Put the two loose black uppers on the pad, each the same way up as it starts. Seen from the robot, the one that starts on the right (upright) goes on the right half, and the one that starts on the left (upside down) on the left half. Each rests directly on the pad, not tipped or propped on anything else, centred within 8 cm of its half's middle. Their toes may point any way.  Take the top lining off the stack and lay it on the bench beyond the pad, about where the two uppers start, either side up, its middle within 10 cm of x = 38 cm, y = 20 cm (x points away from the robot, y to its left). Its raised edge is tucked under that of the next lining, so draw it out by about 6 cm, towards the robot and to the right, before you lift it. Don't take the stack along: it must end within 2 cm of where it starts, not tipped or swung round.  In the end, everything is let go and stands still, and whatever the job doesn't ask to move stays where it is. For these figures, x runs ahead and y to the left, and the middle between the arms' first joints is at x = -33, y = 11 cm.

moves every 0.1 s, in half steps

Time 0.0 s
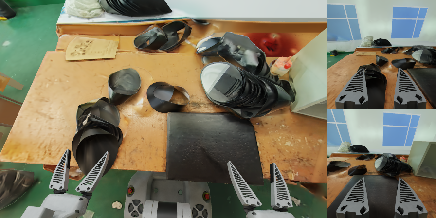C569 R563618249503538592600497498118e537565090 L433613256504535594600502495119e422561094

R493504514498496500500 L499502516
R483506531498490498500 L496506532496498500500
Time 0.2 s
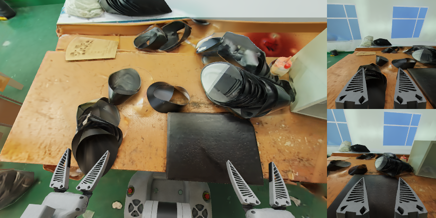C569 R562619252501539592600497501118e539570092 L433615259504537593600502495119e421567097

R467510568496480496484 L491512570492496502486
R453514594494470496484 L489512603492496502486
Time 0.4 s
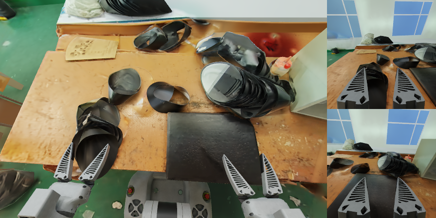C569 R557622260492543590599496511101e546582100 L432618268502541591600503497103e420580106

R443510615494466496480 L488506625494496504482
R442512623494464494488 L487504635492496504488
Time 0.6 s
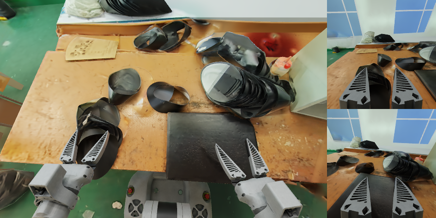C569 R552624268483545588598496521092e552593111 L430620277500544590600504498094e419592118

R444510629494464494481 L489506639492496504482
R448508629494464494487 L489504641492496504488
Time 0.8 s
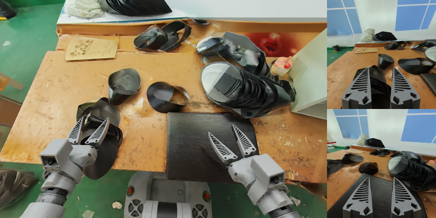C569 R546627280473548583594496533078e562604129 L429622290498548588600506499080e418604138

R446508627494464494481 L487508637492494504482
R450510627494464492487 L483506637492494504488
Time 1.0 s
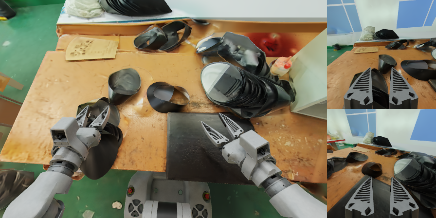C569 R539630291462551577589497546064e570609147 L428625303496551586600507500067e417609157

R452512626496466492484 L481512635490494504486
R456512626496470494490 L480514633490494504492
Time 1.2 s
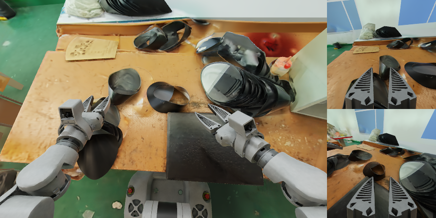C569 R532633302454555570582497557054e576609164 L427627315494554584600508502058e418610173

R456512628498474496500 L482516631494496504500
R456512630500478496500 L480520629496496504500
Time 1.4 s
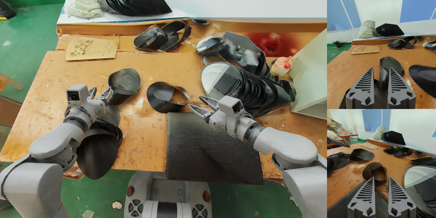C569 R526637313448557564577498564051e578606179 L425631328492557582600509503055e418608185

R464510616500484496500 L479520613496496502500
R471506604500488496500 L483516599496498502500
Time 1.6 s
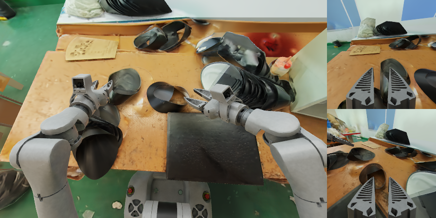C569 R523640323445559560573498569051e577603190 L424634338491559581599510504055e418606194

R478498575502492498500 L489508571
R484492551502494500500 L494500546
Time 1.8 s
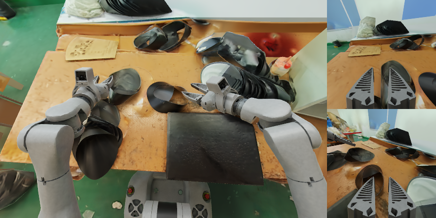C569 R521641330444559559571497570051e575601197 L423635344491559580599510504055e417604200

R491494524 L497498522
R496492510 L498496508
